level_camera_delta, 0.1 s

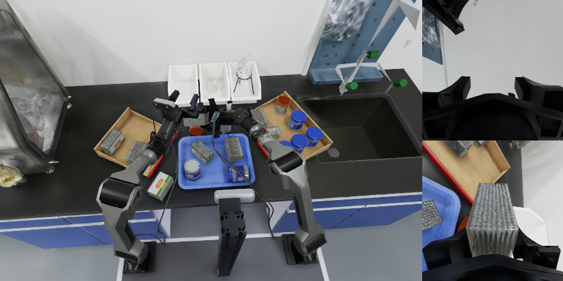R -47 862 685, -71 55 43, -14 -71 69, 46. L -103 707 671, 37 -16 91, -90 15 40, 69. Camera 1032, -1 83 55, 100 1 0

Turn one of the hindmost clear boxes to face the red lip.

R516505480481485500483 L504500500511509515501
